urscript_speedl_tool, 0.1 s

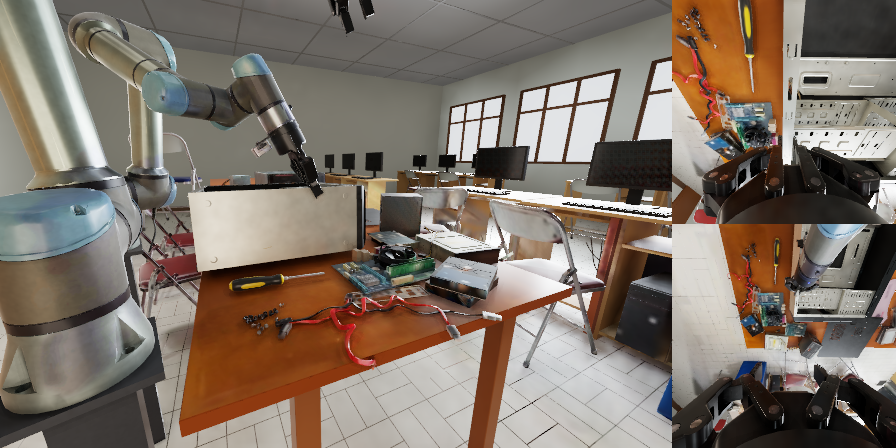R 50 -287 660, 38 91 19, -40 -3 92, 82. L -52 77 682, 45 88 12, -38 6 92, 16. Camera 271, 0 24 97, 100 0 0

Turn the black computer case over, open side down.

speedl(in_tool([0.000, 0.000, 0.000, 0.00, 0.00, 0.00]), a=5) # right
rq_move(16) # right
speedl(in_tool([0.000, 0.000, 0.000, 0.00, 0.00, 0.00]), a=5) # left
rq_move(254) # left
